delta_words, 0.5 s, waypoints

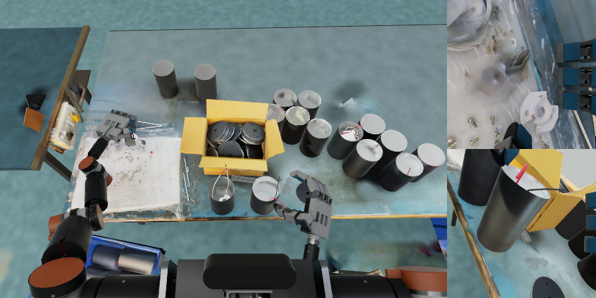R 205 1039 361, -65 66 39, -65 -21 -73, 110, tips -101 -43 147, -143 -173 141, -116 -192 138, -86 -208 137. L -463 1206 724, -9 99 -7, -26 5 96, 51, tips -100 61 138, -106 126 140, -78 141 138, -49 152 132. Camera 1232, -2 88 48, 100 2 0

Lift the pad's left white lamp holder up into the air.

R right 0 tipaway 0 open 3t500500500i501501500m500501500r500501500 L left 1 down 6 near 1 tipaway 0 open 3t500501500i500499500m500499500r500499500
